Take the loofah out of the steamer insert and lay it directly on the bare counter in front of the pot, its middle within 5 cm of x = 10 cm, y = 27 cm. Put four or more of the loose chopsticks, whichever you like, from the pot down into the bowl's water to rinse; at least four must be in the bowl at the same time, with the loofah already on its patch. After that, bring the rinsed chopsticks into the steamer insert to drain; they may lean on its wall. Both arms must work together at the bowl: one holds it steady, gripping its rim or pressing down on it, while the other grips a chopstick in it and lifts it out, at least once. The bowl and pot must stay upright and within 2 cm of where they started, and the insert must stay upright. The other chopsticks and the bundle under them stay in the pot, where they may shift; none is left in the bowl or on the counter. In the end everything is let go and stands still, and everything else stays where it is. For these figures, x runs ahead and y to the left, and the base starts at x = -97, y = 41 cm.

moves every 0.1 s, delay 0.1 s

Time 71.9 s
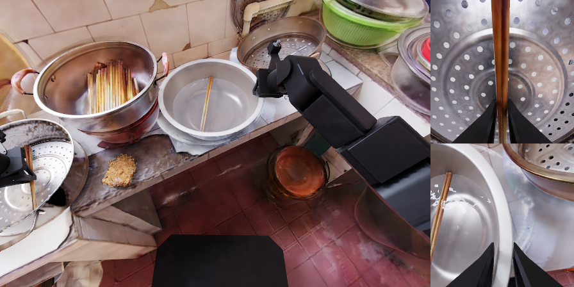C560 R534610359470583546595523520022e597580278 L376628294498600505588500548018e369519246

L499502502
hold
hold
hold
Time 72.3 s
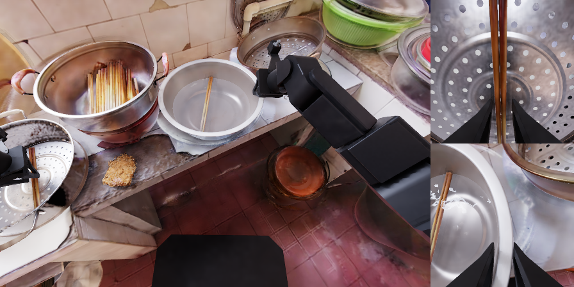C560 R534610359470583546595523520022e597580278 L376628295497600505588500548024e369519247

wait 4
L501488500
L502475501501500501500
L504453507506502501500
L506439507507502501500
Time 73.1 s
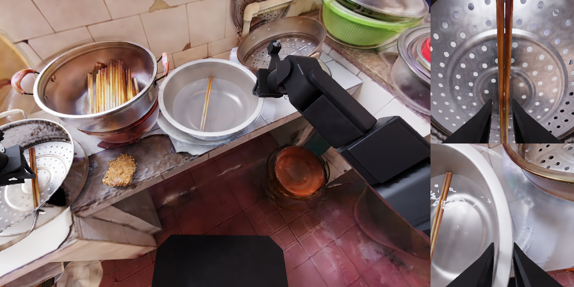C560 R534610359470583546595523520022e597580278 L375624294495600503587503549024e369517244

L507433509508502501500
L512434510509503500500
L515435511509503501500
L517436511509503502500
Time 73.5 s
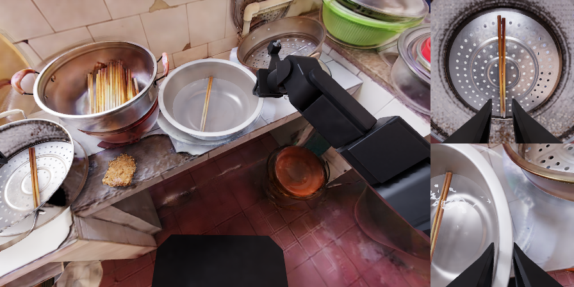C560 R534610359470583546595523520022e597580278 L376601295492599508588503548024e367511231

L529442518509505501500
L536446522508506501500
L539461523506508500500
L541474525505510500500
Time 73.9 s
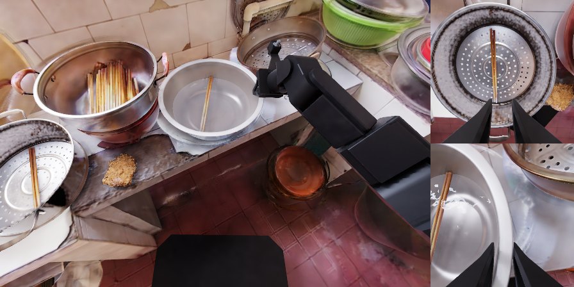C560 R534610359470583546595523520022e597580278 L384581300490599514588502547024e367509227

L539480522503509500500
L526484515504507500500
L525487516504506500500
L530490517503505500500
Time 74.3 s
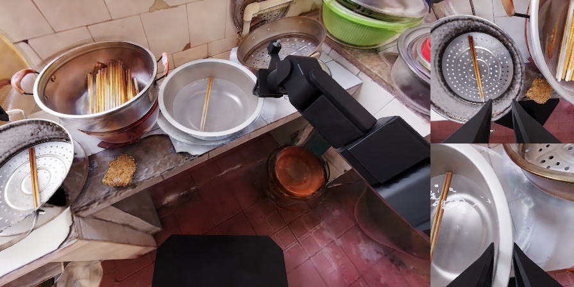C560 R534610359470583546595523520022e597580278 L396577306492598516592501540024e368510237

L540490523503508500500e505510535
L531490516503508500500e504509523
L528498510501506499500
L529499510500505499500
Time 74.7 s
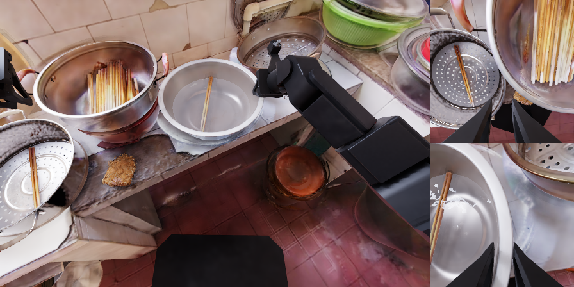C560 R534610359470583546595523520022e597580278 L407574313492598519594501534024e370512247

L539498518501508500500
L528497512501506500500
L525495512502505500505
L527495513502504500505
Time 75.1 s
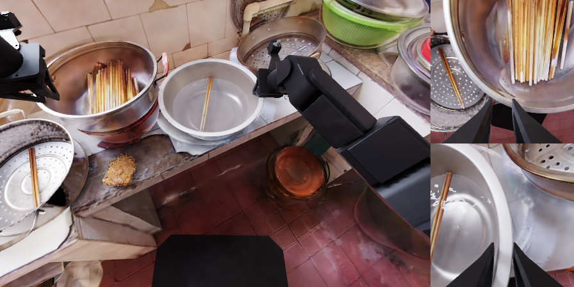C560 R534610359470583546595523520022e597580278 L418575318494598518595500530025e374514260

L538494519502507500500
L526495514501506501500
L521494514502504501500
L522495517502503501500
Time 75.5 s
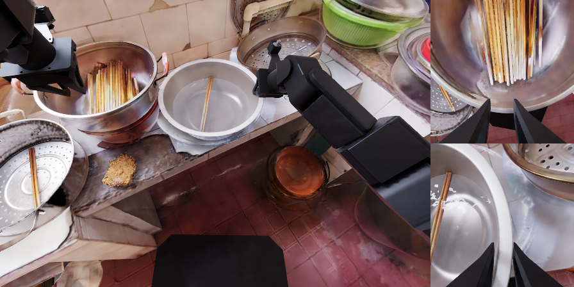C560 R534610359470583546595523520022e597580278 L430574322496598519597500522028e379515269

L533494522502506500500
L523494516502504500500e516491522
L518494515502502501500e515490519
L521493518502503502500
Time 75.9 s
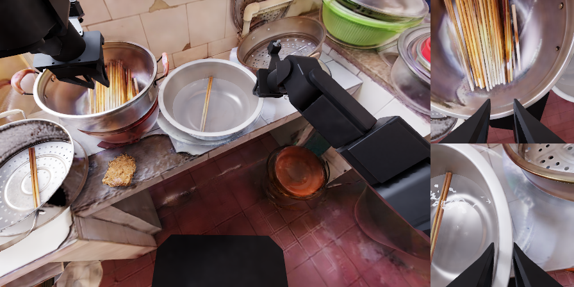C560 R534610359470583546595523520022e597580278 L440574328498598519599499517028e385515279

L534495522502505501500
L523495515502504500500
L518494515502503500500
L521494518502502501500
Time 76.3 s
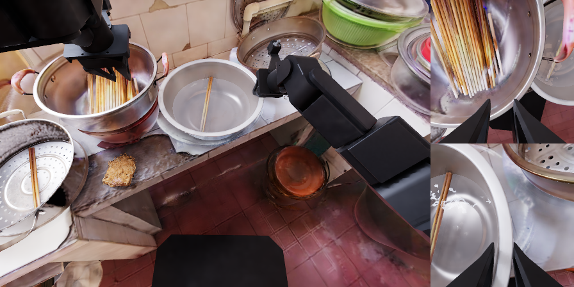C560 R534610359470583546595523520022e597580278 L450574333498598519599500512028e393514288

L533493522502505501500
L524493516502504501500
L518493517502502501500
L521494519502503500500
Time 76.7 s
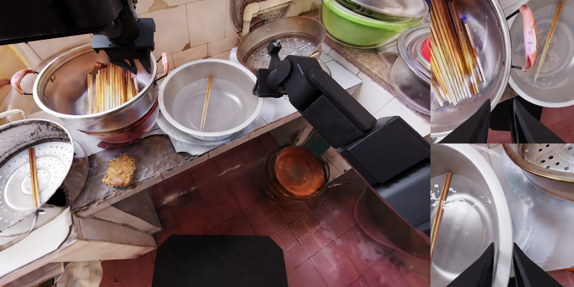C560 R534610359470583546595523520022e597580278 L461574338499598519600500507028e402514296

L533493523502505500500
L522493516502503500500e521489513
L519493517503502501505e520489511
L521494520503503502505
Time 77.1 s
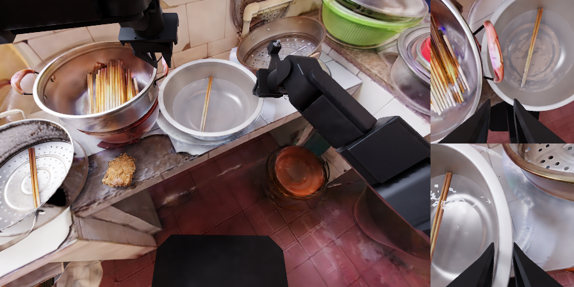C560 R534610359470583546595523520022e597580278 L471574344501598519600499502028e411513302

L532497522502505501500
L523497514501504500500
L515504515501502501500
L517511518501502501500
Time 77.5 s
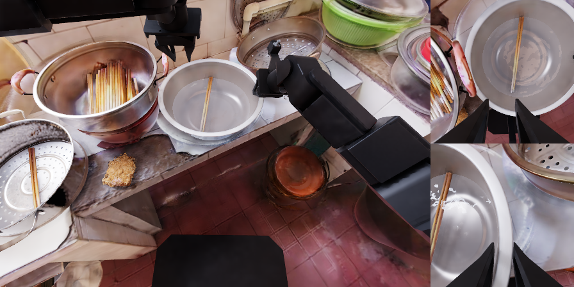C560 R534610359470583546595523520022e597580278 L482574349502598519600499495031e420513306

L526517519501504501500
L518515509500503501500
L506523506499500501500
L504530509
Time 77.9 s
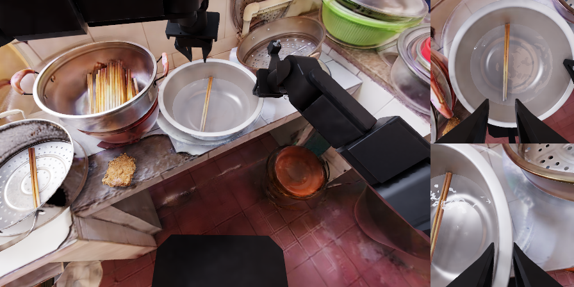C560 R534610359470583546595523520022e597580278 L491578354503598520600499490031e428516310

L507539508498500501500
L508527503
L502525503
L498530505501500501500
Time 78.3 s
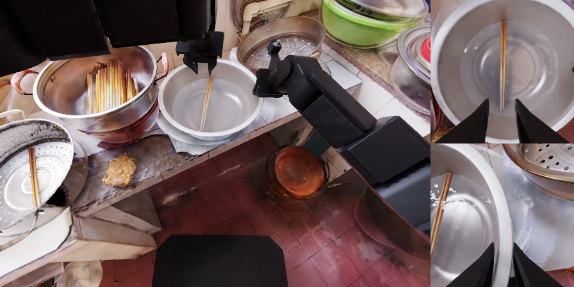C560 R534610359470583546595523520022e597580278 L493589356502598519599500490031e432523311

L500542501498501501500
L501530499
L499524501
L499522504
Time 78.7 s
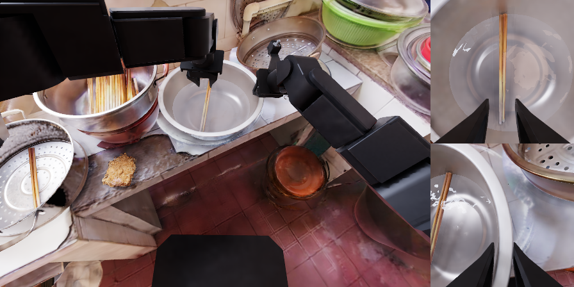C560 R534610359470583546595523520022e597580278 L494601357502598518599500489031e434531311

L499527501
L500524499498501500500e503520497
L499517501e502516498
L500514501
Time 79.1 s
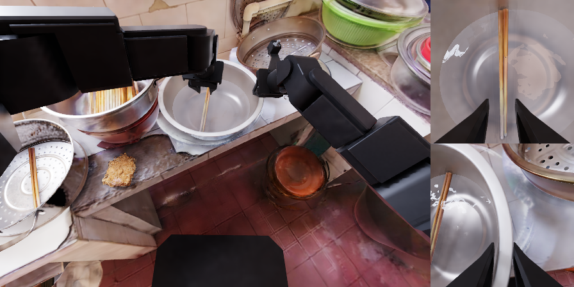C560 R534610359470583546595523520022e597580278 L494610357501599517599501488031e436536310

L501509502
L502506502
L501506501
L501507501
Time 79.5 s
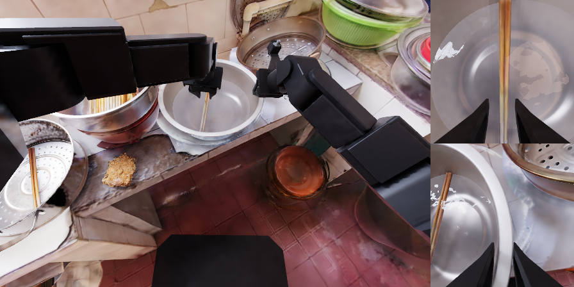C560 R534610359470583546595523520022e597580278 L493614357501599516599501488031e437539310

L501507501
L501506501
L501503501
L501500502
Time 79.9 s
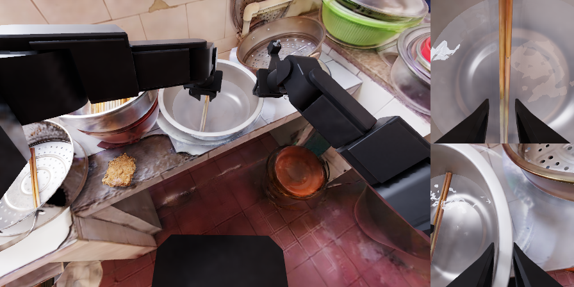C560 R534610359470583546595523520022e597580278 L493617357501599516599501488031e437541310

L501499502
L501499502
L501498502
L501498502
hold
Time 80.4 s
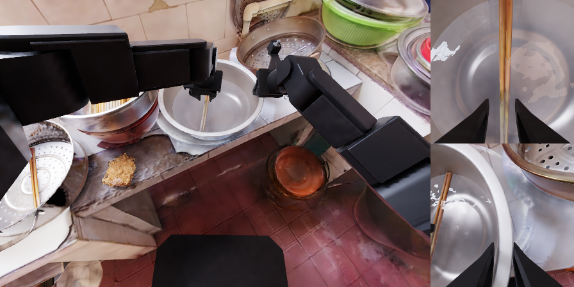C560 R534610359470583546595523520022e597580278 L493617357502599516599500488031e437541310

hold
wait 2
L502506500
L504512501
L503519500
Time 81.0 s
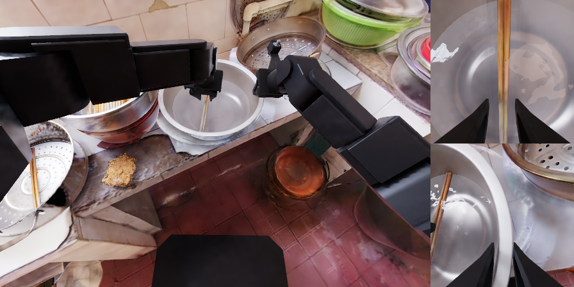C560 R534610359470583546595523520022e597580278 L494618358502599517599500488031e437542310

L501521500
L497514501
L497506501
L499500502501500501495
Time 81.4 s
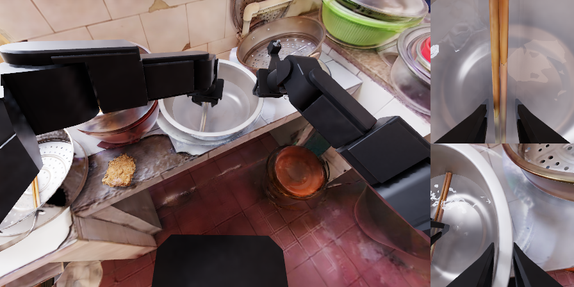C560 R534610359470583546595523520022e597580278 L495624358502599516599500488031e440546309

L500499501501500501495
L500499500500500500494
L500499500500500500494
L499500500500500500494
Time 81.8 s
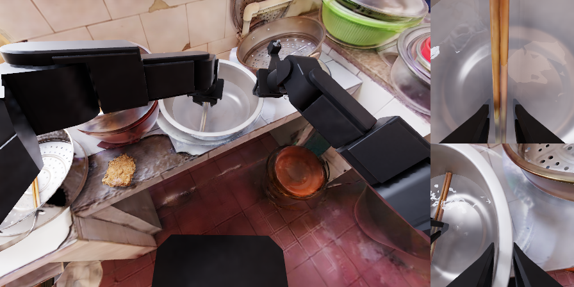C560 R534610359470583546595523520022e597580278 L495624358502599517599500488025e440546309

L500499501500500500494
L499500500500500500494
L499499501500500500494
L499499501500500500494
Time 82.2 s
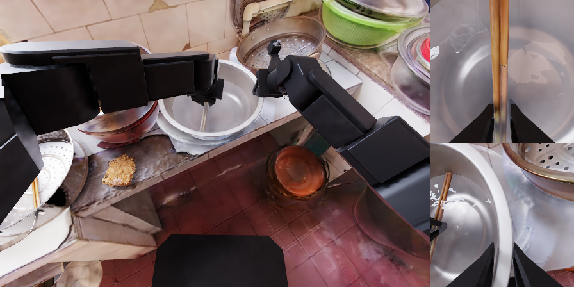C560 R534610359470583546595523520022e597580278 L495624358502599517599500488016e440546309

L499499501501500501495
L499499501501500501495
L500499500500500500495
L501499500500500500495
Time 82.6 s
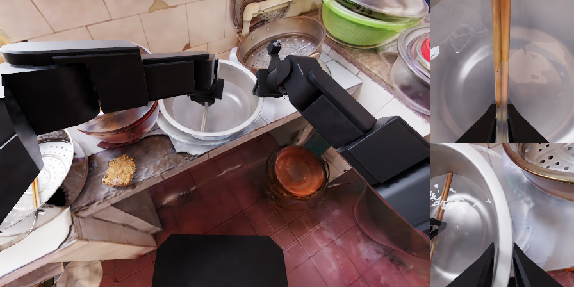C560 R534610359470583546595523520022e597580278 L495624358502599517599500488011e440546309

L500500500500500500495
L500488500500500500507
L501477500
L502469502
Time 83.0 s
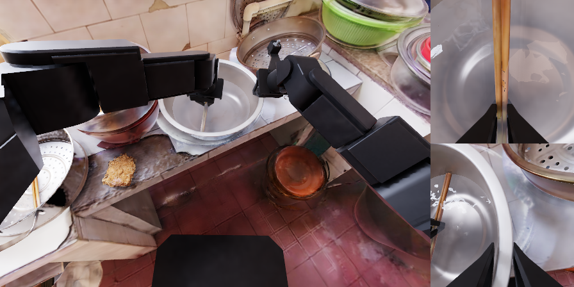C560 R534610359470583546595523520022e597580278 L495623357501599516599501489010e440545309

L500468503
L497481502
L498491501
L498497500
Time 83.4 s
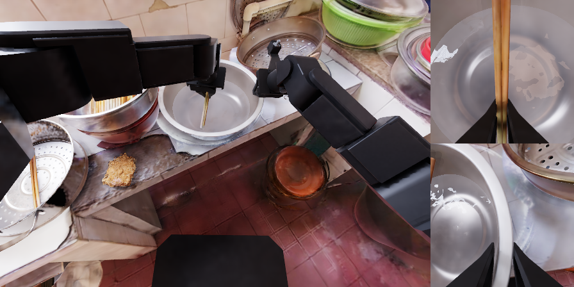C560 R534610359470583546595523520022e597580278 L496614358501598517599501488010e439540310

L498497500
L498497500
L498497501
L498498501
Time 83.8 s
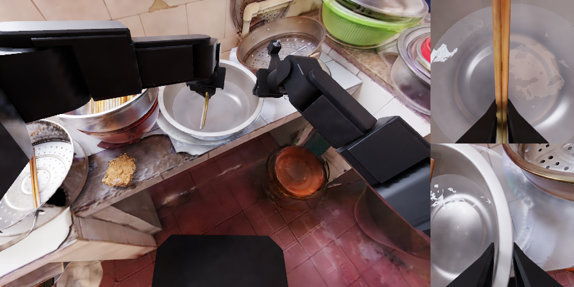C560 R534610359470583546595523520022e597580278 L495614358502599517599500488010e438540310

L499498501
hold
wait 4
L500487499
L501473499
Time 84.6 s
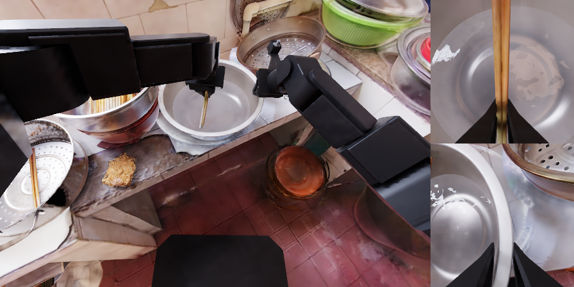C560 R534610359470583546595523520022e597580278 L495613358501599517599500488010e438538310

L502462501
L502461501502500500500
L502463498
L502476498
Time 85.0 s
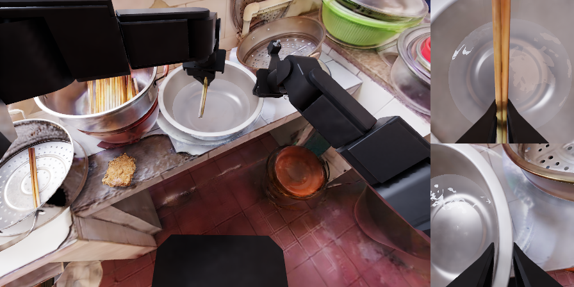C560 R534610359470583546595523520022e597580278 L495600358501599517599501489010e436530311

L502475500501500499500
L501472498
L501462500501499500500
L502470502
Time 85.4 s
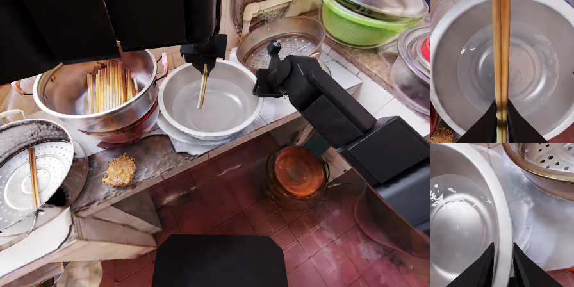C560 R534610359470583546595523520022e597580278 L495589357501599517600501490010e434523312

R500500500500500500526 L497474497
R500500500500500500526 L490474491499498499500
R500500500500500500516 L486465492
L492475498
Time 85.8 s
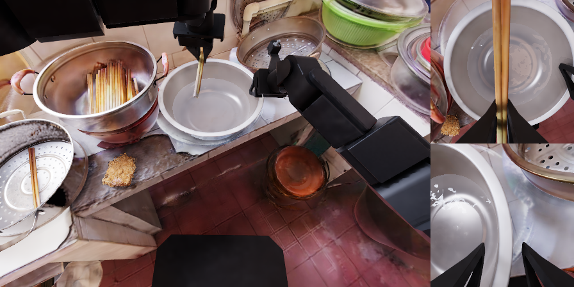C560 R534610359470583546595523520046e597580278 L492578355500599516600501492010e431516311

L487488492501498499500
L477497484499495500500
L468496481499495500500e470491487
L479495488e480490490
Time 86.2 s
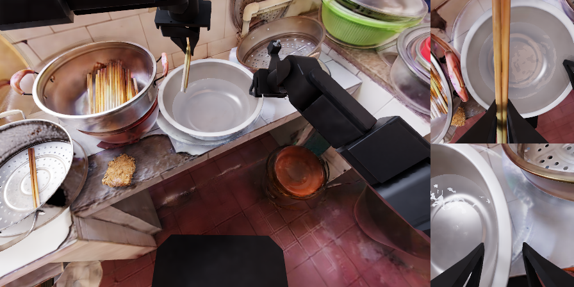C560 R534610359470583546595523520047e597580278 L485572351500599516600500498010e424511308

L479495490502498501500
L474503485501497501500
L466506481500496500500
L476506486499497500500
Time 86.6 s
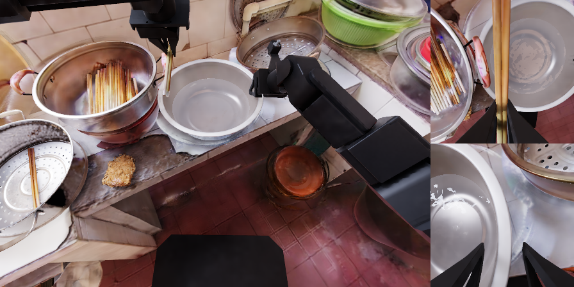C560 R534610359470583546595523520047e597580278 L475570347499598518600500503010e415509303

R504493496 L479507485499498500500
R507486493 L476508482499497500500
R510480492 L467508478498496500500
R510484495 L476509484498497500500
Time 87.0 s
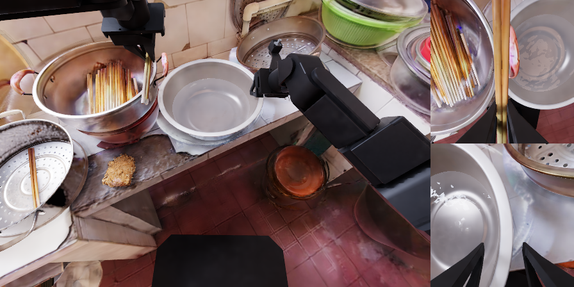C560 R535608357470584544595523520047e598579277 L464570341498598519600500508010e405509298

R511478493 L480509484498497500500
R515471488 L477509482498497500500
R518463487 L467509479498496500500
R513472492 L475508485498496500500
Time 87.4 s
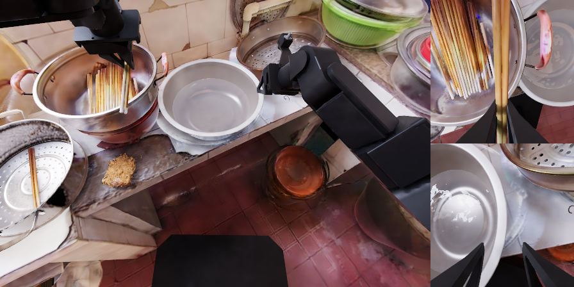C560 R539601352470585544595523520047e603577276 L453570336497598518599500513010e397509291

R507477495e515485502 L478509484498497500500
R506480495e515482504 L476510482498497500500
R511477495503499498500 L466510478498495500500
R507484496 L476509484498497500500
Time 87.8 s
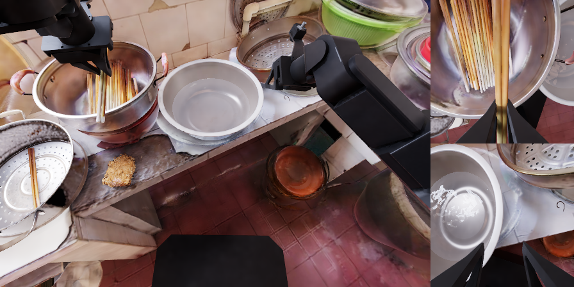C560 R542594349470584545595523519047e608573276 L442571331496598518598500519010e389509282

R501491498 L479508484499498500500
R501495500e507489504 L476508483499497500500
R501496501e508487505 L466509479498495500500
R504494502 L476509485498496500500
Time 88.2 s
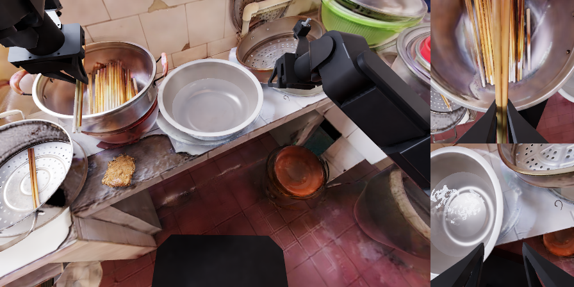C560 R543592348470584544595524520047e610571276 L432571325496598518597500523010e381509272

R501496501 L478508485498497500500
L474508483499497500500
L464508479499494501500
Re506489504 L474508484498496501500
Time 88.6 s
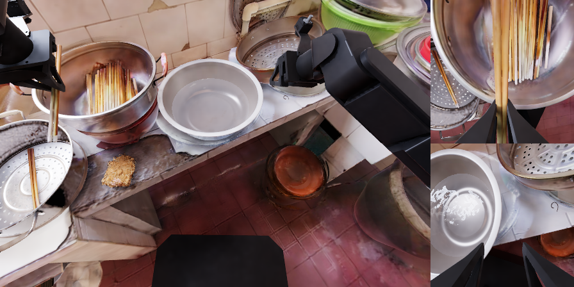C560 R543591349470584546595523521047e612569276 L421571320496598518596499529010e375509262

Re506488504 L478509485498497501500
R503498501 L474509483498497501500
L464508479498494501500
L473508484498495501500
